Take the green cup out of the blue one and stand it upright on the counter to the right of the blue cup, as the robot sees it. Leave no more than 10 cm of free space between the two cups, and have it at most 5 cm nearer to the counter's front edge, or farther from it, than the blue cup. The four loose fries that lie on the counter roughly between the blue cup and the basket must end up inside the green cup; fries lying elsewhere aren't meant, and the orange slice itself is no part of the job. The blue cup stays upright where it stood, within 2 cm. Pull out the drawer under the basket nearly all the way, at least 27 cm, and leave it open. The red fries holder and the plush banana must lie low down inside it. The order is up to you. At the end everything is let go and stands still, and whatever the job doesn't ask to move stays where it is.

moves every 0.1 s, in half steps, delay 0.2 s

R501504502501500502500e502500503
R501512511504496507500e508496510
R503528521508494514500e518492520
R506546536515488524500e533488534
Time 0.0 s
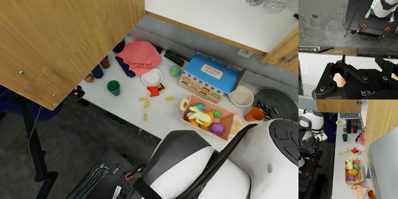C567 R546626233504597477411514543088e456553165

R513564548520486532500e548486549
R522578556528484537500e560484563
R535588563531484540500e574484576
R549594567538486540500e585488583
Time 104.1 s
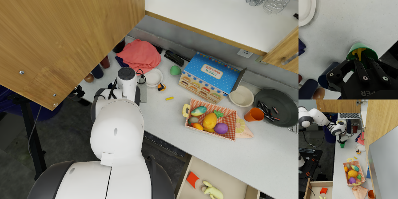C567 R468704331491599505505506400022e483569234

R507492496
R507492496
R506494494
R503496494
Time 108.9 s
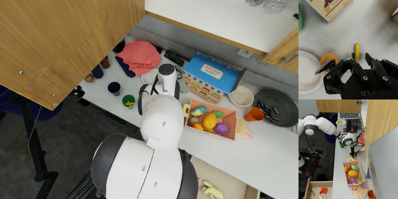C567 R533712341518598505527500404038e498583243

R503516510
R498510508
R494500506
R494494501
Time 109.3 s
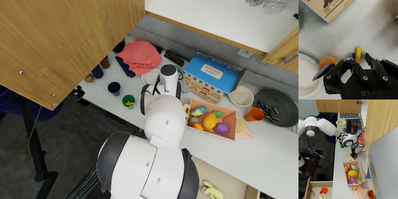C567 R534715342517598505528500404038e499586244

R496492497
R497494495
R498494492
R498496492
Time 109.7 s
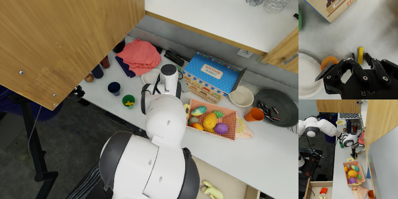C567 R534716344516599505529500404038e500587244

R498496492
R498496492
R498496492
R498496492
R498496492
R498498492
R499498494
R500500496500500500473
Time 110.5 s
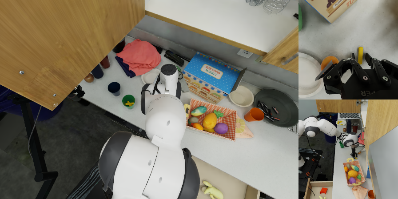C567 R534715343516598505529500404038e500586244

R499500498500500500473
R500502500500500500474
R501500502500500500489
hold
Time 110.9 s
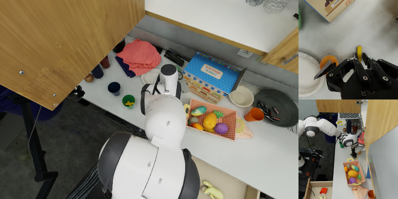C567 R534715342516599505529500404017e499586244

hold
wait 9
R487468501500500500488
R473436497500500500488
R436408488497500504488
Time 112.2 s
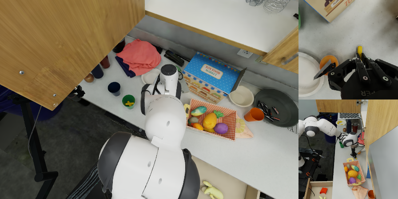C567 R534715342516599505529500404012e499585243

R401392477496500509490
R371390466495498512490
R361394460493498513490
R373422456494498510490
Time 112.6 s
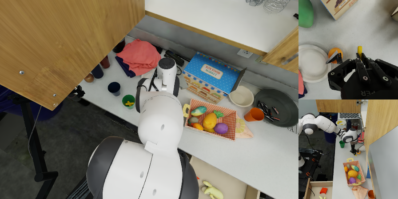C567 R526703343513599505528501404012e496579240

R385448458496500509490
R399470462497500506490
R428488469497502504490
R427498472497504504490
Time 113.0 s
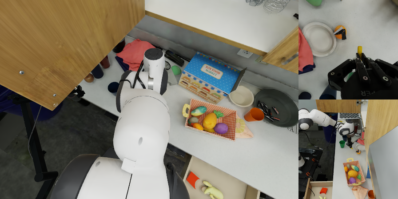C567 R509691340508600503530500405012e489571233

R421504473497506504490
R408506474497506504490
R421504477499506503490
R419502478
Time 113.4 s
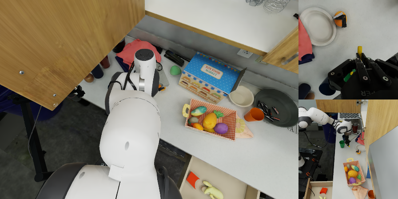C567 R496689337504600501531500405012e486568231

R422500479501506502490
R423500481501506502490
R429500483502504503490
R448500488
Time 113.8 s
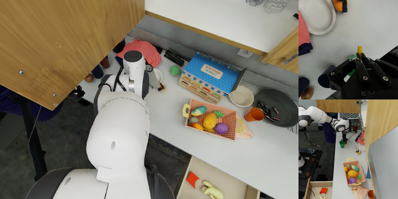C567 R486690334503600500531499405012e483566230

R457500489503506501490
R466502492503506501490
R467502493503506501490
R467500493503506501490
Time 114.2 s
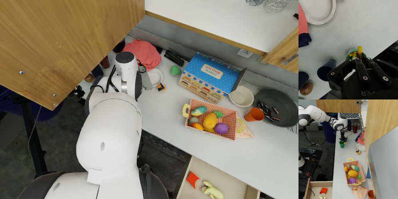C567 R476690332501600499531498405012e481566230

R469500494504506500490
R472500495504506500490
R474500494504506500490
R474498494
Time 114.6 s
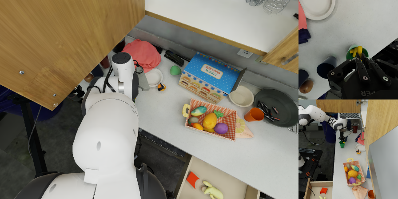C567 R472691331500600498531498405012e480565230

R479498496
R485498497
R487498498
R490498499
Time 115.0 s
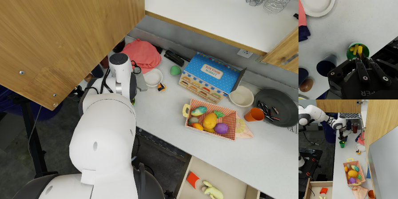C567 R470691331500600498531499405012e479565229

R492498498
R496498497
hold
hold
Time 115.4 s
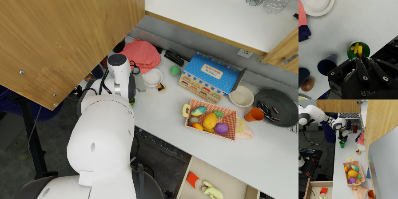C567 R469691331500600500529500404012e479565229

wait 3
R501520502
R501538502
R501556502
R502568503
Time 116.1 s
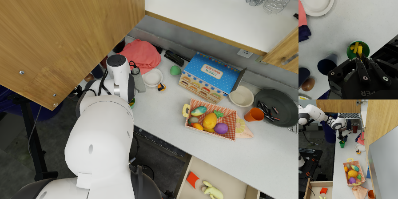C567 R468691330500600500528500404012e479564228

R504576507
R504578511
R504558511
R504540511
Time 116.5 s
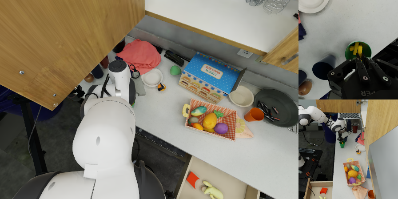C567 R468698329499600501528501404012e480566231

R505516513
R508500514
R508498514498498497514
R508500514498498497512
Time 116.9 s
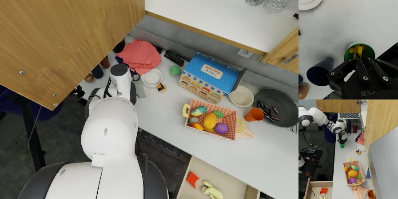C567 R467703329499600500528501404012e480568234

R507500512498498497512
R508502510498498497505
R507502508
R507502508
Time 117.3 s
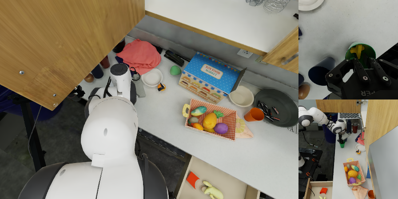C567 R467703330499600501528501404025e480568234

R507504508
R506504506
R503506505
R500508504
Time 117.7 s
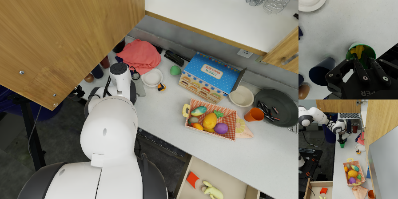C567 R468702330500600500529501404024e480568234

R499508503
R498472501
R500432500
R521400488503504501500
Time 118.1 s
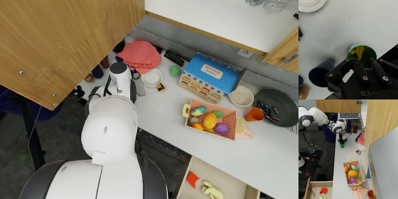C567 R468703331500600500529500404024e480569234

R540378473505508502500
R561394453506514503500
R575420438506516503500
R582450425507516505500
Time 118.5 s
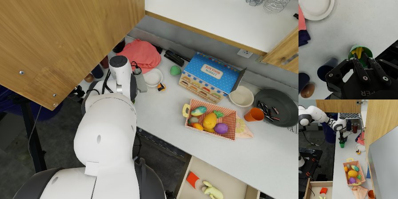C567 R471695333502600500527500404024e479567232

R561474432505512504500
R561480436507512505500
R561478441509512504500
R570474441512514505500
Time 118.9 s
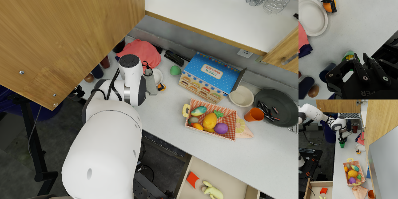C567 R484685326502600502517501401024e480560221

R559476446511512503500
R563476444511512503506
R566476443511514503506
R573476439513516502505
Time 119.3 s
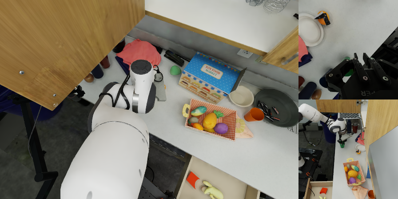C567 R494683321502600504509504401024e480558216

R559480446511512503500
R563482444511512503500
R565484443511512503500
R574484440513514502500
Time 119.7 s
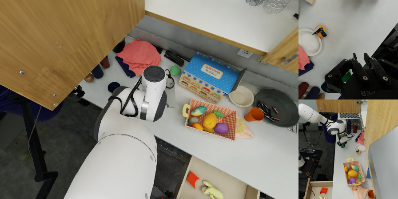C567 R505681315502600507501507400030e480556211

R560486448512510500500
R562486447512510500500
R564488446512512500500
R573490441512512500500
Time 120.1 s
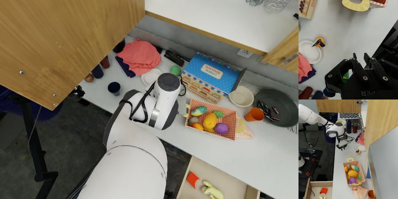C567 R516680310503600509495509401030e480555208

R560490448510510501500
R562492447510510501500
R565492448512512500500
R572492444512514500500
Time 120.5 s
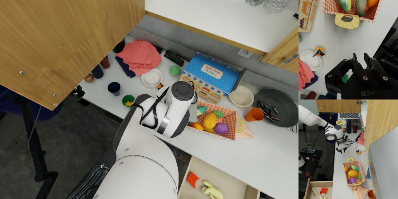C567 R527680304503599511488511401030e481554206

R557492450512510500500
R560492448512510500500
R557492450512510500500
R560492451511512499500
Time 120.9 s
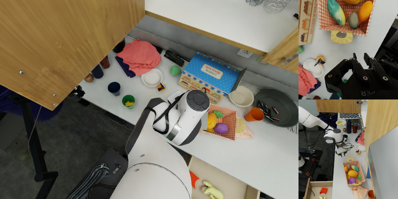C567 R538681299504599513482514403030e483554205

R554492454511510499500
R537492463509508500500
R528494468509506500500
R521496472509504500500
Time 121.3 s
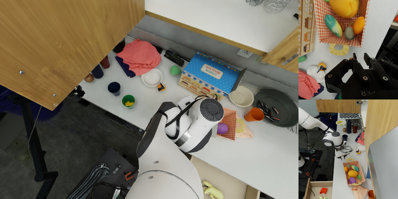C567 R547680294505599515476516404030e485554204

R520496475509504500500
R519496476509502500500
R519496476509502500500
R517498477509502500500
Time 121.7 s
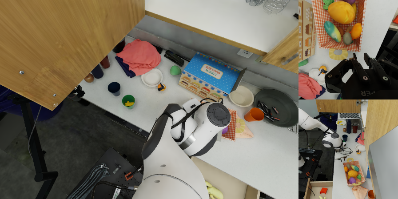C567 R551680292505599516473517405030e485554203

R517498477508504498500
R516498480506504499500
R511500483506502499500
R506500485506500499500
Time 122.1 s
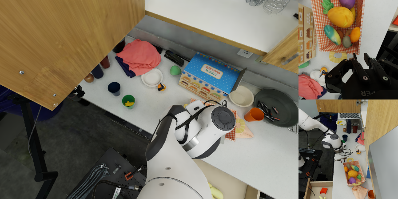C567 R554680290506598517472518406030e486554203

R502500487506500499500
R502500487506500499500
R502500487506500499500
R500500488506500499500
R500500488
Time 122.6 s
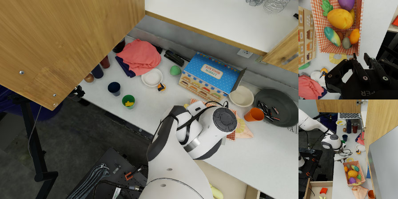C567 R555680289506598517471518406030e486554203

R497496490
R494494494
R492490498
R493490499
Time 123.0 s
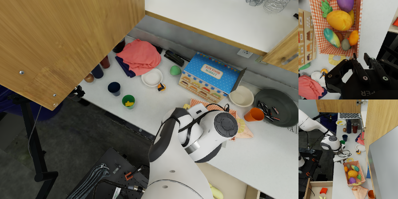C567 R556681288506598519471520406030e486554202

R496492500
hold
hold
hold
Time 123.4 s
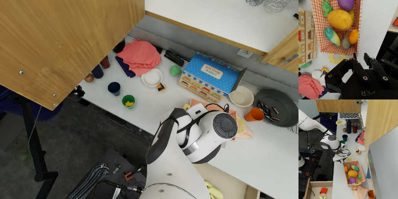C567 R555680288507598520472521406030e485554201

R500504500
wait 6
R505526504
R508544507
R509548509
R514554513
R515550515
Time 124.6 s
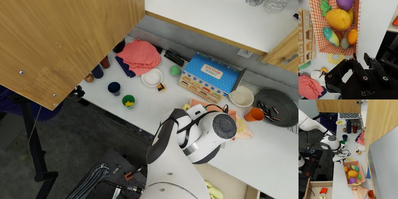C567 R555682287506598519471520406030e486554202

R516544516
R516532516
R514526517
R514520517
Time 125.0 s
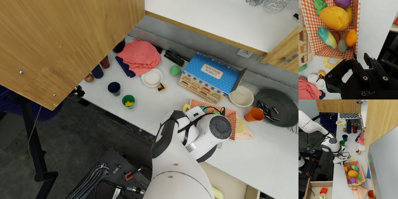C567 R555689287506598519470519406030e489556205

R514520517
R514522517
R515522519
R515520519
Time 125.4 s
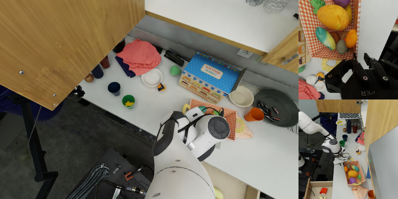C567 R555692288506598519470519406030e491557207

R514516517
R513510516
R513506516
R512504514
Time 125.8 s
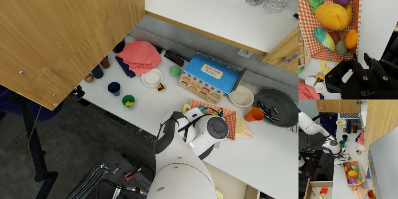C567 R555694288506598519470519406030e493558208

R512502514503498498471
R512502514503498498471
R511504512502498499471
R507504508500498500486
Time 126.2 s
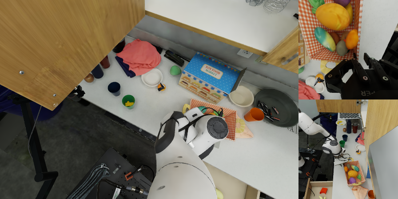C567 R556694289506598519471520407022e493558209

R504506503500500500495
R503506501500500500495
R500506500500500500494
R500506500
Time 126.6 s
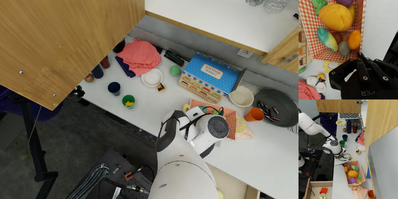C567 R557694290506598520471521407006e493558209

R500506500
R500506500
R500506500
R500506500
R500506500
R500506500
R500506500
R500506500
R500506500
R500506500
R500506500
R500506500
R500506500
R500506500
R500506500
R500506500
R496506509500506500494
R489506517500510500494
R482506526500514500494
R476506531498518501494
R478506526497514499495
R477506524497514499494
R478506519497512499494
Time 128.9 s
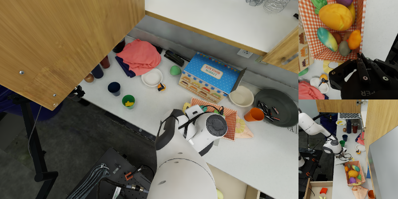C567 R556694292507598521467522408006e494559210

R478506519496512497494
R480506518496512497494
R478506519496512497494
R480506518496512497494
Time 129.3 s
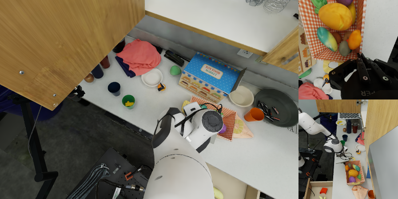C567 R554694296507598521461522411006e493559211

R481506515496510497494
R484506509496506497494
R489506504
R492506502
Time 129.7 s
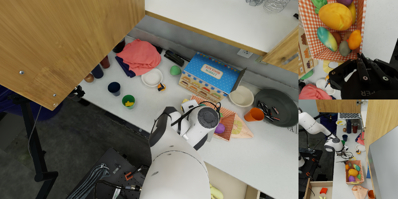C567 R552694298508598520457522413006e493559212

R491506500
R491504500
R491506500
R493506499
